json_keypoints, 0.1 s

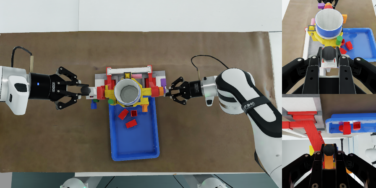R 550 -123 116, -7 89 -45, -100 -7 2, 22. L 537 200 329, 2 -71 -71, -100 -4 1, 29. Camera 459 2 858, 12 0 -99, -1 -100 0
{"right": {"points": [559.0, -229.4, 170.1, 571.2, -121.2, 115.4, 528.9, -124.2, 116.4]}, "left": {"points": [534.5, 285.1, 413.7, 512.0, 199.3, 329.2, 561.3, 201.3, 328.5]}}

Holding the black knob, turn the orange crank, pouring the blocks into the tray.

{"right": {"points": [553.9, -227.7, 167.2, 558.6, -118.5, 116.5, 538.6, -119.5, 116.6]}, "left": {"points": [534.6, 284.9, 413.7, 526.8, 199.9, 328.7, 546.8, 200.6, 328.5]}}
